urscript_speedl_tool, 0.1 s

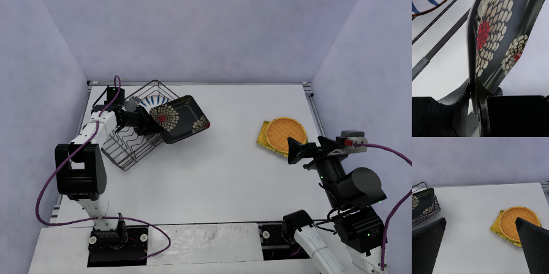R 294 576 350, -15 -3 99, 98 16 15, 92. L -156 797 522, 71 62 33, 54 -78 33, 7. Camera 963, 2 85 52, 100 -2 0

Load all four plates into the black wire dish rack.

speedl(in_tool([0.000, 0.000, 0.000, 0.00, 0.00, 0.00]), a=5) # right
rq_move(0) # right
speedl(in_tool([0.214, -0.066, -0.080, 0.00, 0.52, -0.43]), a=5) # left
rq_move(255) # left
